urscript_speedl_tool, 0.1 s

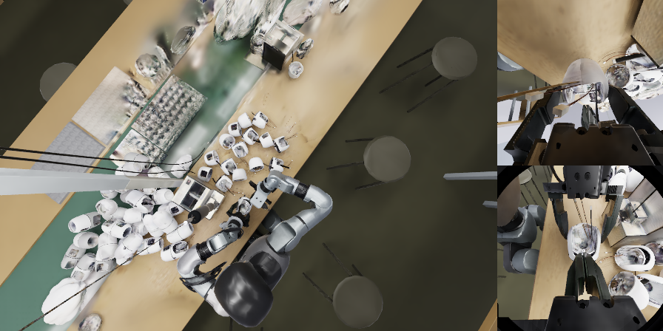R 14 891 -82, -53 64 -56, -77 -9 63, 0. L -23 914 -117, 27 83 49, -65 -21 73, 67. Camera 997, 0 100 8, 100 0 0

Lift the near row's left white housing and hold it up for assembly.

speedl(in_tool([0.000, 0.000, 0.000, 0.00, 0.00, 0.00]), a=5) # right
rq_move(255) # right
speedl(in_tool([0.004, -0.006, 0.001, 0.00, 0.00, 0.00]), a=5) # left
rq_move(172) # left
